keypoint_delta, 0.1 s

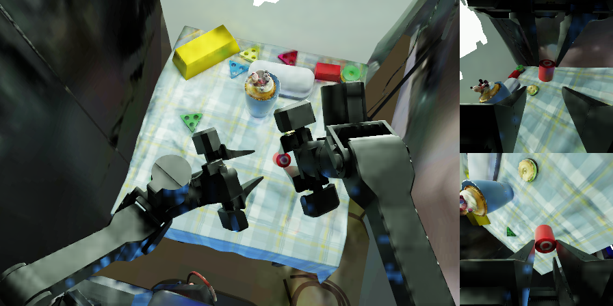R 103 598 208, -35 89 30, 31 41 -86, 24. L 44 613 199, 84 28 45, 32 41 -85, 48. Camera 753, 0 94 34, 100 0 0

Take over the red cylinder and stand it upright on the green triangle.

R490498506500505489495496507 L500500499499498504502502497
